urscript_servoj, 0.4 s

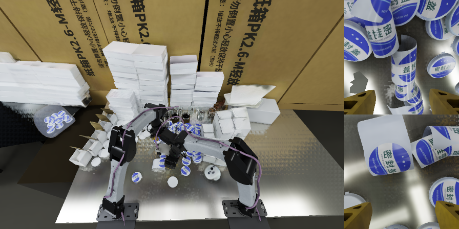R joints 53 113 85 -49 -9 -19, 232 46 69, 1 29 -96, 96 -28 -7, 64. L joints -26 129 114 -81 13 -7, 356 97 83, -19 -16 -97, -29 -93 21, 53. Camera -95 18 826, 66 1 -75, -2 -100 -3
servoj([0.9279, 1.9675, 1.4893, -0.8504, -0.1650, -0.3300]) # right
rq_move(83) # right
servoj([-0.4489, 2.2502, 1.9915, -1.4156, 0.2256, -0.1230]) # left
rq_move(111) # left

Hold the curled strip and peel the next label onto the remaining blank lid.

servoj([0.9582, 1.9348, 1.4612, -0.7680, -0.1813, -0.4499]) # right
servoj([-0.4581, 2.2649, 2.0080, -1.4416, 0.2227, -0.1373]) # left
rq_move(113) # left
